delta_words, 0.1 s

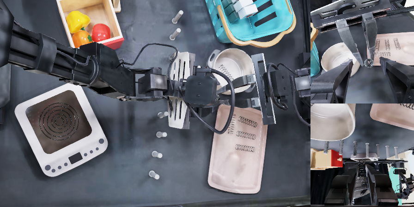R 291 609 84, -82 55 -12, 14 1 -99, 14. L 267 590 85, 94 34 -1, -5 13 -99, 44. Camera 715, 22 97 10, 98 -22 0

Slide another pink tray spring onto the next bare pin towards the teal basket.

R left 1 down 2 away 2 cw 1 close 14 L close 1
